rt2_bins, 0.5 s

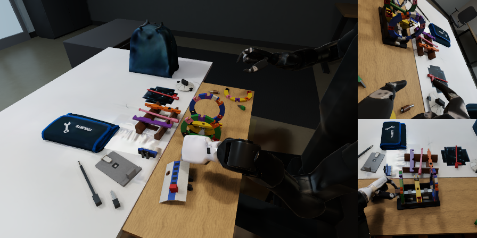R 361 -260 180, 58 67 -45, 71 -16 68, 40, tips 9 87 177, 9 147 190, -6 89 119, -24 94 123, -44 99 121. L 432 119 57, 8 -70 -71, 99 11 0, 17, tips -13 104 175, -12 146 178, 3 103 116, 23 104 115, 41 111 118. Camera 312 608 570, 28 -72 -63, -93 -36 0

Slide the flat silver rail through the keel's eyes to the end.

0 128 128 128 128 128 128 117 128 128 128 128 128 128 128 128 128 128 128 128 128 128 128 128 128 129 127 127 128 130 128 124 129 128 137 130 128 128 128 128 128 128 128 128 128
